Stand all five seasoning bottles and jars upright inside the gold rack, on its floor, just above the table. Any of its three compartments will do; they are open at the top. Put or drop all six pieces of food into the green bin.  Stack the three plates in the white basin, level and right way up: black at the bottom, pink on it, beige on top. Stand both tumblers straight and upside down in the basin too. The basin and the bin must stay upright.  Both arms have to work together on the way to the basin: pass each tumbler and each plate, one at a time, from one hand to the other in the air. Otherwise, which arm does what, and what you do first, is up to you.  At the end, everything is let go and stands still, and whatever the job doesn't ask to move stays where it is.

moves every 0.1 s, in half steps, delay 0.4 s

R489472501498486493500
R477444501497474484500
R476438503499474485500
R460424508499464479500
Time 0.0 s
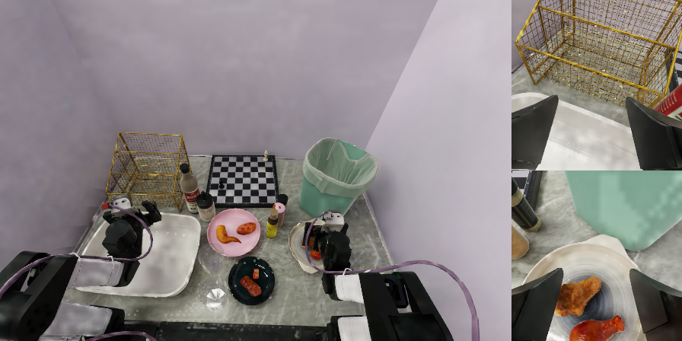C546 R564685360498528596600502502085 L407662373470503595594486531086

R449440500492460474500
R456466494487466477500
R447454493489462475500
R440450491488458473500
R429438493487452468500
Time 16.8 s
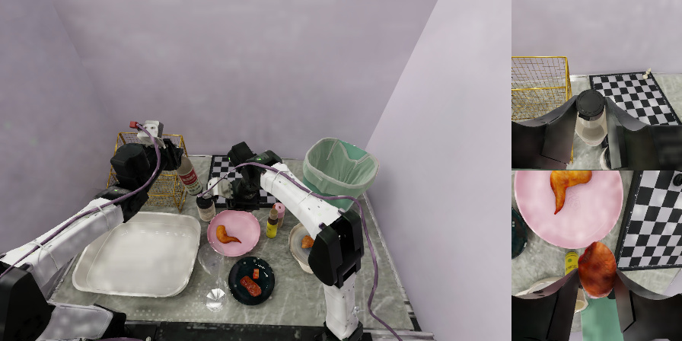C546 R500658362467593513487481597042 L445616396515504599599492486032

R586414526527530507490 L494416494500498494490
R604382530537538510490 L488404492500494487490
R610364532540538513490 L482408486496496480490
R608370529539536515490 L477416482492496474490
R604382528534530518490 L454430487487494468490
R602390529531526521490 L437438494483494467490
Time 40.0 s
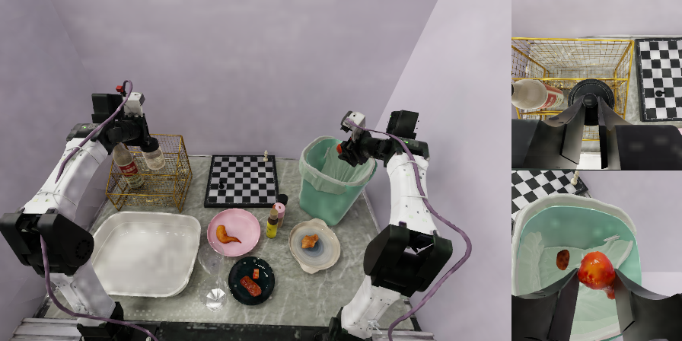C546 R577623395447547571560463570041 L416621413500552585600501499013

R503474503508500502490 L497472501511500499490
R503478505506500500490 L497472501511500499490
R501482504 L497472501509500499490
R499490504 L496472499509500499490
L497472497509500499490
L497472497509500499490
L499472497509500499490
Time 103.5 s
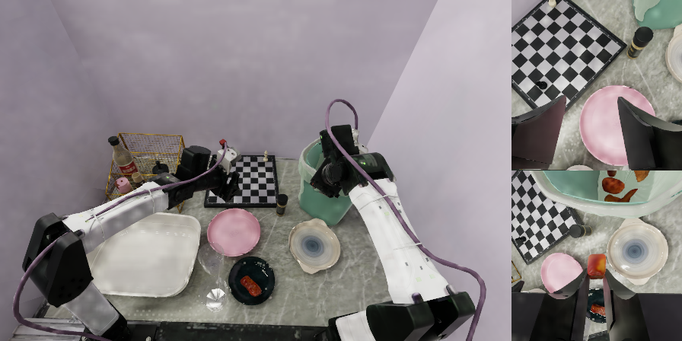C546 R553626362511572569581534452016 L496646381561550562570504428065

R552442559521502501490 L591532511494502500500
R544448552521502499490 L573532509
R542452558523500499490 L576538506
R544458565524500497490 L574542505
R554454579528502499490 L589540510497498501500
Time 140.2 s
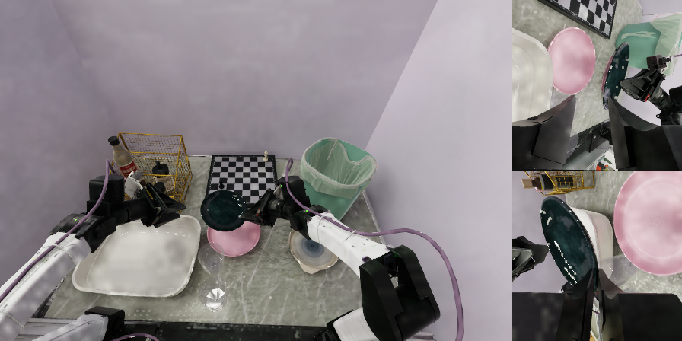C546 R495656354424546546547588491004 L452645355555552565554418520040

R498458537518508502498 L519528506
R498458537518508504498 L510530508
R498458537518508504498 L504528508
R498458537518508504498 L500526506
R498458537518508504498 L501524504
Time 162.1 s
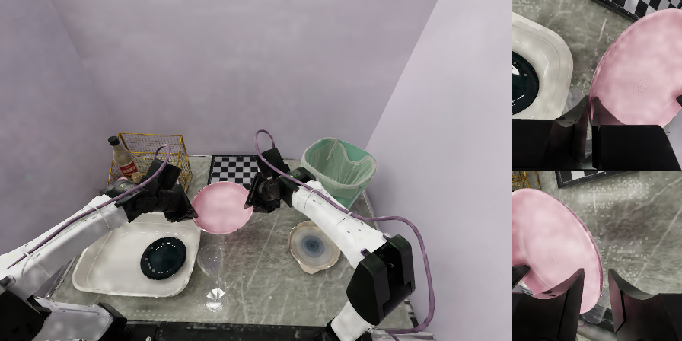C546 R501650359460577550586550491030 L461654357520582553586459530005

R566514446483494486500 L510478509509500492496
R578530448493500483500 L501476509507502492496
R585548448502504480500 L494476506507504492496
R592560450506508477500 L485474506508504490496
R599552463513512479500 L475476505508504490496
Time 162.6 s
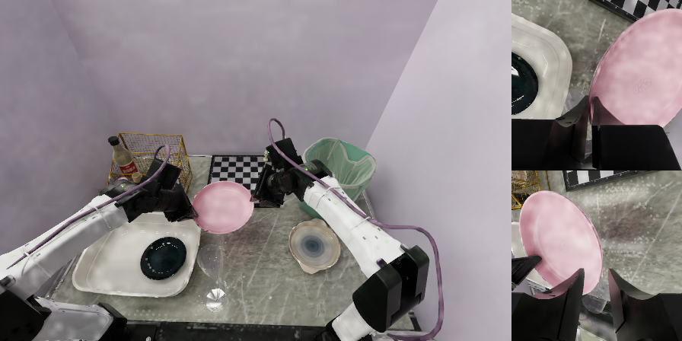C546 R509639357459575552584553490030 L461653357521582554586458530005

R597544475518514478500 L468480502507502492496
R599552474516514478500 L466486500507502492496
R573548484509510480500 L478490497506504494496
R572550486504510480500 L471496491506504494496
R576554485502508482500 L460496487507506492496
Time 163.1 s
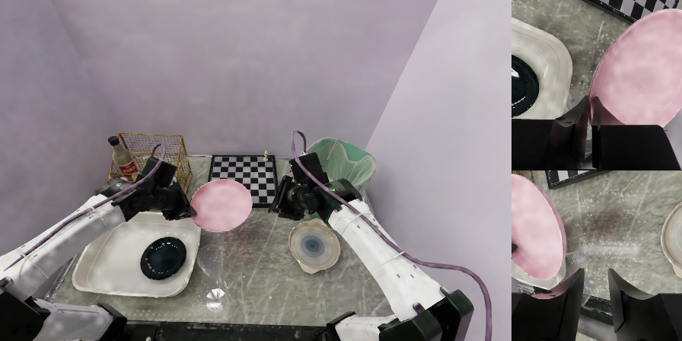C546 R523642347465572560586550490030 L458652358523581554585456529005

R592566477500510481500 L449498483508506490496
R600568472497508482500 L441496481510506489496
R593566474495504484500 L444498477511508485496
R586568476492500487500 L447502474511512485496
R580576476485496489500 L449504471511512485496
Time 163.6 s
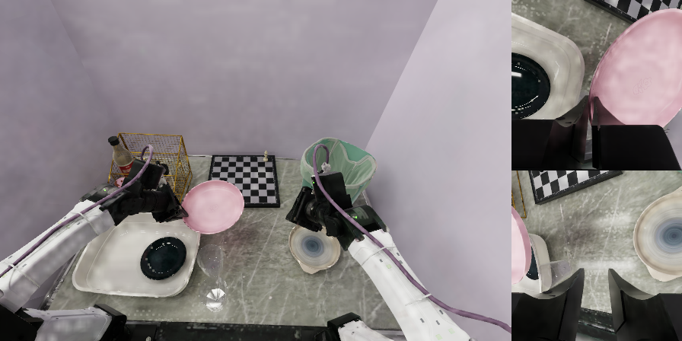C546 R537646344475568569587547486030 L450653356524580555585455529005

R577578477480492491500 L451506469511514487496
R573578478478488495500 L454506468511516487496
R569582481473486498500 L452510465508516490496
R565590481468482500500 L451516463505516491496
R561594482463482503500 L453522457502516492496
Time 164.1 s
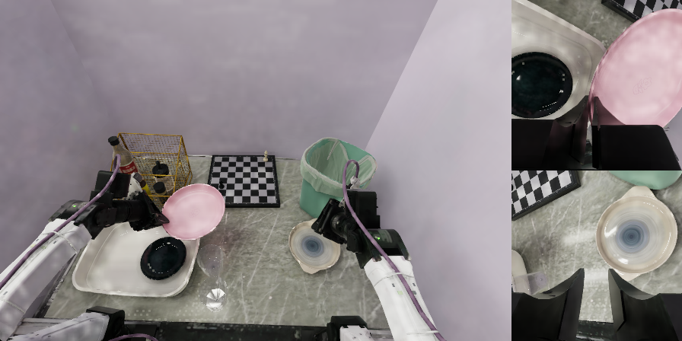C546 R556652341486567572588542478030 L436656351527577558582450529005

R558596483463480505500 L454530449497516495496
R555592486462480506500 L455534443494516498496
R554588490464480507500 L458536442494516500496
R543578497473482506500 L464538444491514501496
R533566502484484505500 L473540447491512501496
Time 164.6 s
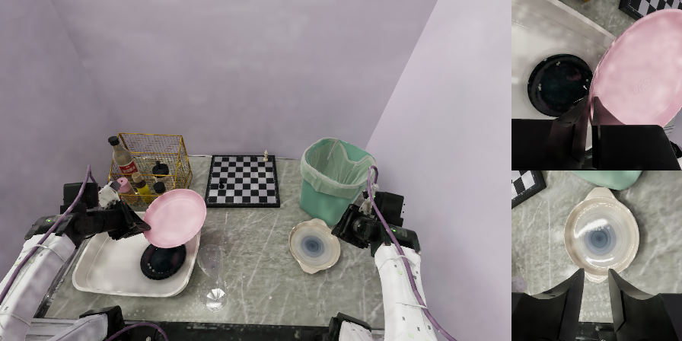C546 R573662341487575565588539472030 L422659347528575560581448527005

R522556505491486503500 L483536455491512501496
R516550508495490503500 L492532460492512498496
R513548504494492504500 L495524465493510496496
R505542497494492506500 L502518473494508494496
R495544490491492508500 L510518476494506492496
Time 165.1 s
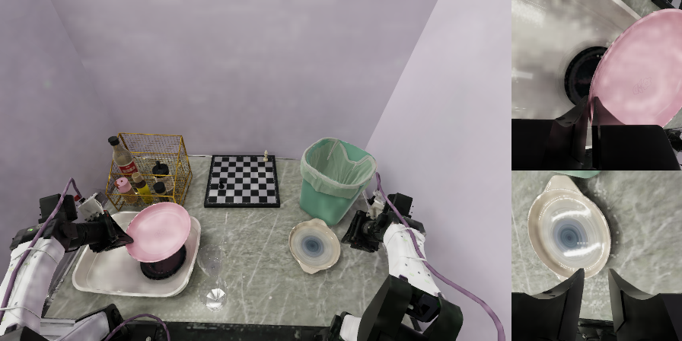C546 R583674342483583553588537471030 L410666339523580556585456528005

R485546487491492508500 L513520479492506491496
R480550483489492509500 L513524479490504491496
R477556480486494510500 L509524480492502493496
R476558477486494510500 L507526479492500493496
R475558479486494510500 L502528480491498495496
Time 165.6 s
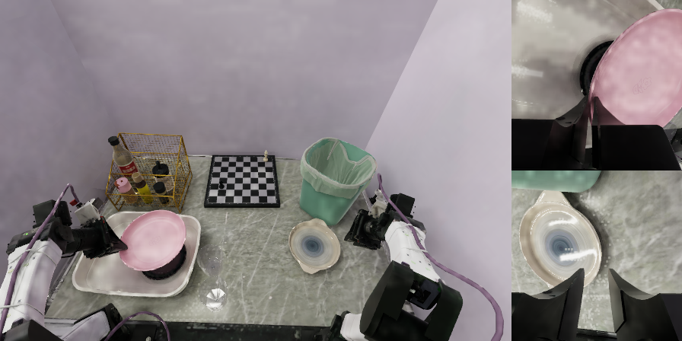C546 R587676345484581556590536473030 L408669336521581554588460526005

R476552477486494510500 L501520484493498496496
R478546478486496510500 L502512488496498494496
R478542476486496512500 L505508491496500494496
R477542474484496511500 L505508491496500492496
R475542473484496511500 L507508492496500492496
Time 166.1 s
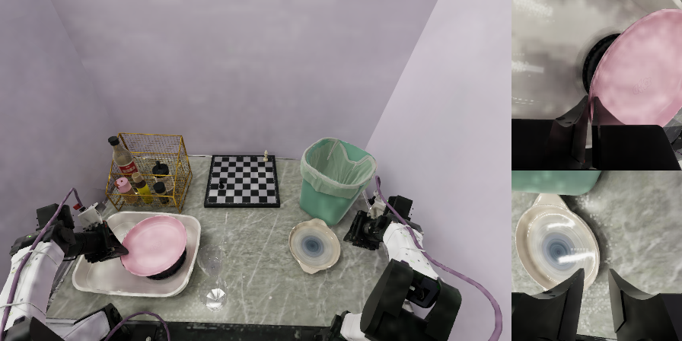C546 R586679346485581557590535474030 L408673334521583551588461527005

R475542473484496511500 L507508492496500492496
R475542473484496511500 L509506492496500492496
R477542474484496511500 L509506492496500492496
R478544472484496511500 L507506492496500492496
R479538474484496511500 L507506492496500492496
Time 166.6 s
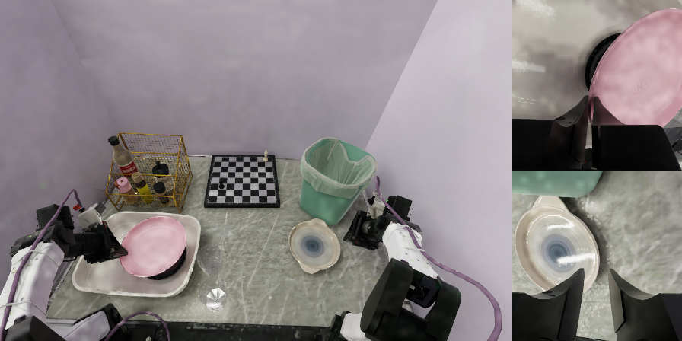C546 R587679346485581557590535475030 L407673334521583551588461527005

R482530477489496509500 L509506492496500492496
R483526480489496509500 L509506492496500492496
R483524480489496509500 L509506492496498492496
R483524480489496509500 L507506492496498492496
R483524480489496509500 L509506492496500492496
R483524480489496509500 L509506492496500492496
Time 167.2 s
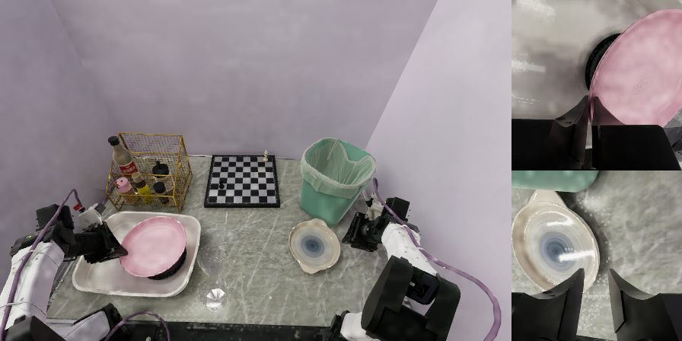C546 R586681345483582555590536474030 L407673334521583551588462527005

R483524480489496509500 L509506492496500492496
R483522480489496507500 L509506492496500492496
R487518483492498506500 L509506492496500492496
R492510487495498503500 L509506492496500492496
R494504494 L509506492496500492496
R496504494 L509506492496500492496
R496504494 L509506492498500493496
R496504494 L509504492498500493496
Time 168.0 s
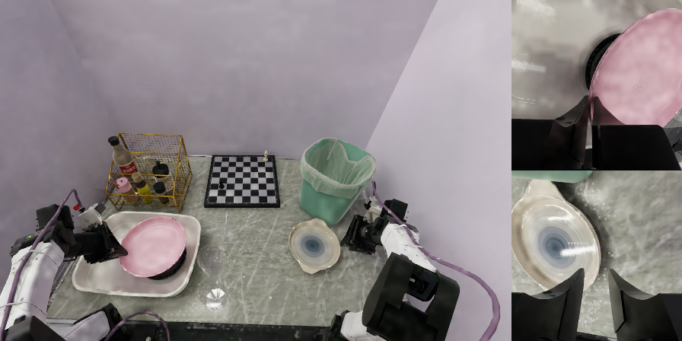C546 R584684344481583552589538473030 L407673334521583551588462527005

R496504494 L508502494
R496504494 L509498499
R496504494 L509498499
R497502497 L509498497
L509498499
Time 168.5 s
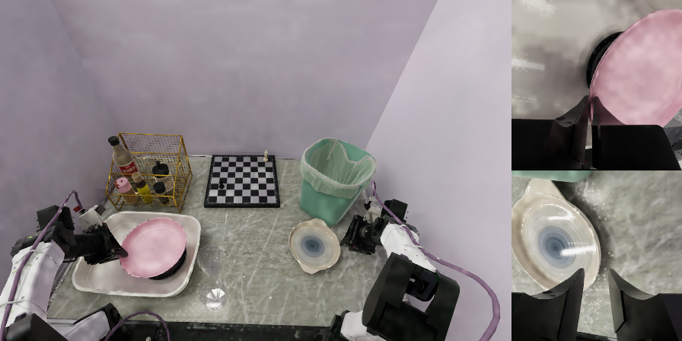C546 R584684344481583552589538473030 L407674334521584550588461528005

L509498499
L509498499
L512520502500498494496
L515542507501496492496
L512564508502496492496
L508568513504498495496
R496526499498500499500 L502554520509498499496
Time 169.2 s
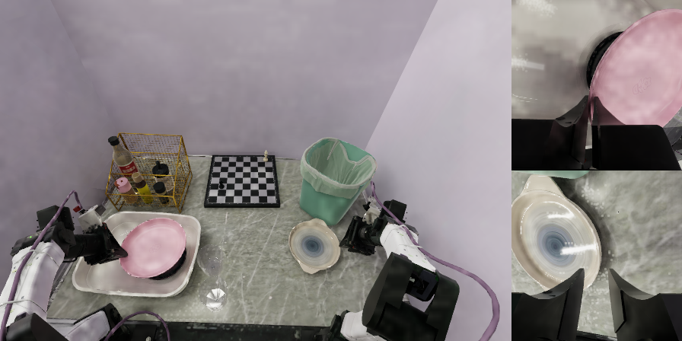C546 R584684343480584551589538473030 L407674333521584550588461528005

R494552498495502496500 L501540523510500501496
R492562499 L498524525512500502496
R496558507500504494500 L499514523510500501496
R507536517505506491500 L500508519508500501496
R513522523507508492500 L501506515507500498496
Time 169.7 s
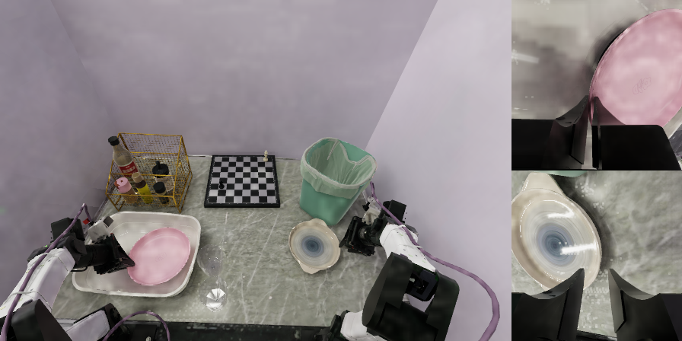C546 R582687342479584549589538474030 L409689331523585547586459532005

R517512525507510492500 L501506509504500499496
R517510520506510494500 L501508503502500501496
R514506515504510493470 L502506501499500502518
R515504513504508495470 L502506501499500502518
R513502511502508494481 L500506500499500504516
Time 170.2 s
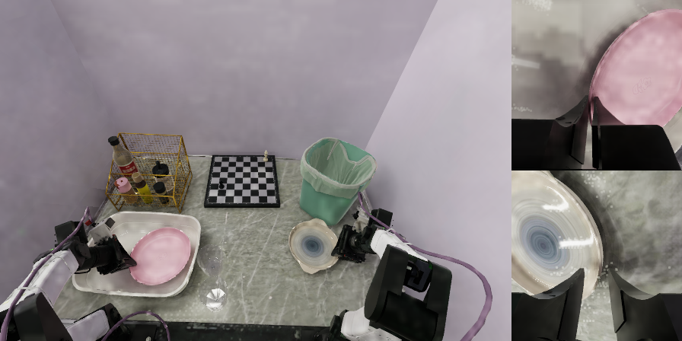C546 R579696341477585547589538475030 L408691334523584550586459530005

R508500509503506499500 L500506500
R510498509503506499500 L498504499
R509498511503506499500 L498504499
R509498511503506499496 L498504499
R502456513508506501496 L490470497499502502500
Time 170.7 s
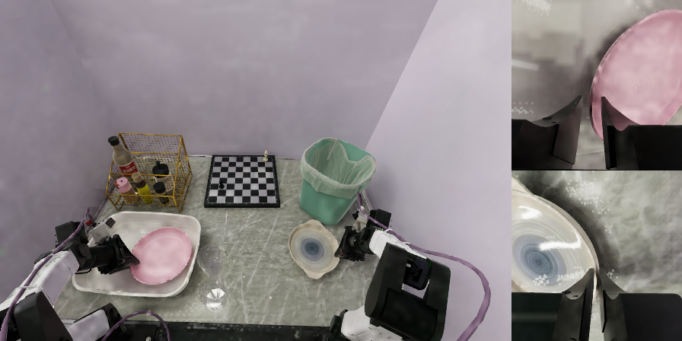C546 R580697341479585548590536474005 L408691334523583551586458530022

R494414517513506500496 L480436496504502501500
R468388515518506502496 L484410497499498504500
R444366524526506504496 L489394501498492508500
R427374537537508502496 L515404499491490508500
R419394541540512500496 L530422493484486505500
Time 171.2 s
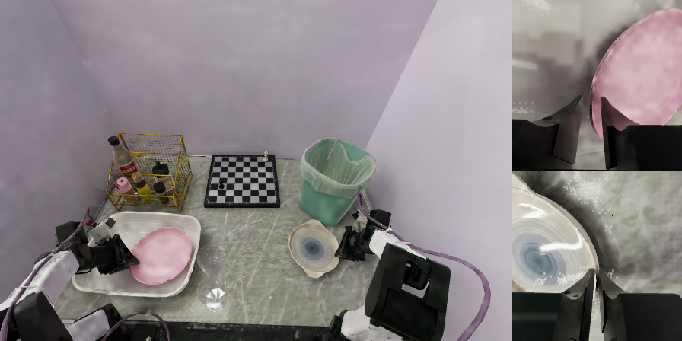C546 R580697340480586546590535474005 L408690333524583550585458530022

R419414541540516499496 L537434491480480504500
R446442535533520502496 L520456490482480503500
R452444537530522504496 L518456495484476505500
R451436547532522504496 L523454501483476507500
R437420557539522502496 L532444511484476510500
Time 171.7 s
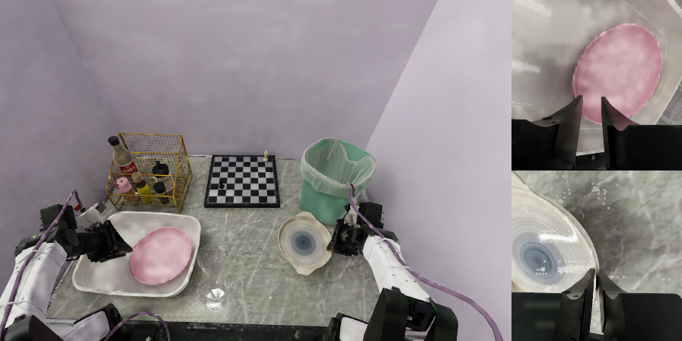C546 R565681341480581556592535483005 L410672336521584551586459532022

R441418557540516507496 L526450511487480508500
R441418557535518509496 L522454511487476508507
R439420558530518510496 L524452510486478510507
R425414562529516509496 L532440517489478513505
R437412564527514513496 L521452513494482513500
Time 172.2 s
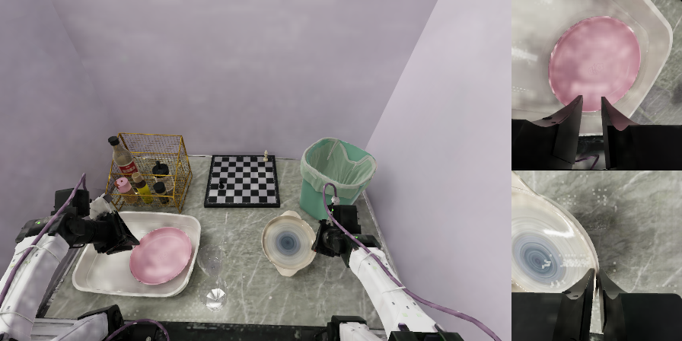C546 R552679339482579559594532485005 L418663338518587546584462539022

R438404572524514516496 L521454513496482511500
R435402577519512519496 L525454514496484511500
R420402577515506518496 L535442522498490514500
R405400576510500522496 L548436528502496513507
R408402575505498523496 L546440528504496514507
